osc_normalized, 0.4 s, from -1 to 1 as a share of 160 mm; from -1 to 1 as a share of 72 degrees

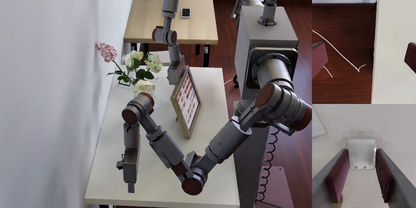R 314 -332 37, -14 3 -99, -25 -97 0, 27. L 478 415 149, 2 -1 -100, -1 -100 1, 84. Camera 339 1498 1289, 4 -80 -59, -100 -5 0

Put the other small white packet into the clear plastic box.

[0.875, -0.422, 0.374, -0.032, -0.151, -0.125, 0.46, 0.000, 0.000, 0.000, 0.000, 0.000, 0.000, -1.00]
